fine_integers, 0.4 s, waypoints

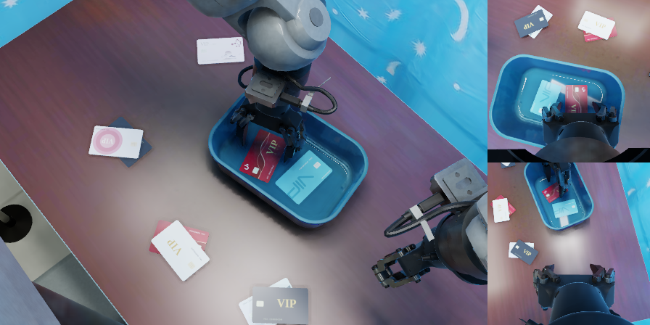R 442 -246 122, 2 17 -98, 99 -17 0, 85. L 432 21 25, -15 -8 -98, -43 90 -1, 75. Camera 174 -230 846, 24 29 -93, 76 -65 0
44199,-24619,12237,-23071,-19455,-1993,8537,43207,2087,2545,6574,-28993,696,7545

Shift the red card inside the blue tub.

44199,-24616,12244,-23065,-19480,-1976,8430,43073,2023,1387,6469,-29008,650,7458
